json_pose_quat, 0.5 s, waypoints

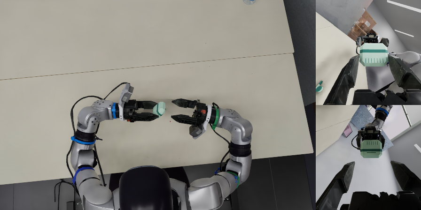R 261 -98 204, 28 96 9, -72 14 68, 71. L 263 -38 193, -13 -99 6, -72 14 68, 53. Camera 91 -23 1089, 21 -3 -98, -11 -99 0
{"right": {"position": [0.261, -0.098, 0.204], "rotation": [0.388, -0.179, 0.649, 0.630], "gripper": 0.071}, "left": {"position": [0.263, -0.038, 0.193], "rotation": [0.686, 0.609, -0.313, 0.248], "gripper": 0.053}}

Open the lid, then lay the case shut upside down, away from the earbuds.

{"right": {"position": [0.271, -0.063, 0.205], "rotation": [0.373, -0.201, 0.645, 0.636]}, "left": {"position": [0.263, -0.037, 0.193], "rotation": [0.686, 0.608, -0.314, 0.248], "gripper": 0.030}}
